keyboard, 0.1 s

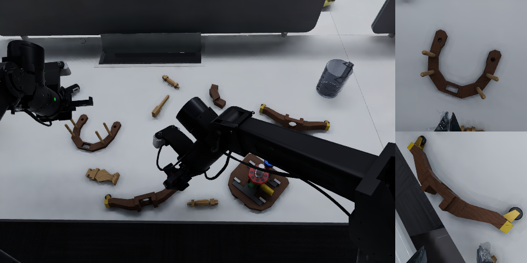R -69 609 256, -55 83 -13, 55 47 69, 43. L -335 544 407, -5 91 41, 100 1 10, 0. Camera 707, -2 84 54, 100 3 0

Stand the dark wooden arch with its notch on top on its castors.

R> a18 f12 s3 i4 q7 j3 x1
